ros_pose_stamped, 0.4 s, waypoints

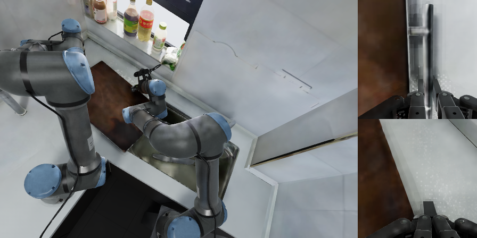R 646 190 217, 38 46 -81, 77 -64 0, 0. L 594 512 213, -1 1 -100, 32 95 0, 13. Camera 4 0 1210, 48 -11 -87, 31 -91 28
right_pose: {position: {x: 0.6455, y: 0.1904, z: 0.2172}, orientation: {x: -0.859, y: -0.406, z: -0.282, w: 0.132}}
right_gripper: {position: 0.0004}
left_pose: {position: {x: 0.5938, y: 0.5119, z: 0.2128}, orientation: {x: -0.160, y: -0.987, z: -0.003, w: 0.008}}
left_gripper: {position: 0.0128}

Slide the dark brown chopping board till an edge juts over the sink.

right_pose: {position: {x: 0.6325, y: 0.1788, z: 0.2160}, orientation: {x: -0.857, y: -0.407, z: -0.285, w: 0.133}}
right_gripper: {position: 0.0002}
left_pose: {position: {x: 0.6037, y: 0.5054, z: 0.2119}, orientation: {x: -0.183, y: -0.983, z: -0.001, w: 0.005}}
left_gripper: {position: 0.0002}
